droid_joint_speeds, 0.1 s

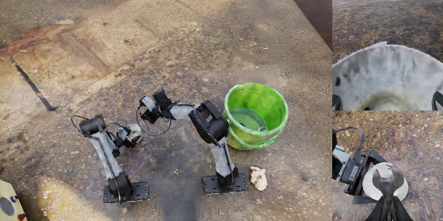R joints 36 121 74 0 -30 -5, 370 139 231, 18 75 -63, 83 -46 -31, 8. L joints 23 152 39 71 64 38, 355 216 77, 65 -70 -30, -73 -69 2, 88. Camera -161 39 1161, 51 -2 -86, -8 -100 -2

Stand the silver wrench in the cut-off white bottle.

[0.11, 0.29, 0.36, 0.30, -0.08, 0.13, 1.00, 0.00, 0.00, 0.00, 0.00, 0.00, 0.00, 0.18]
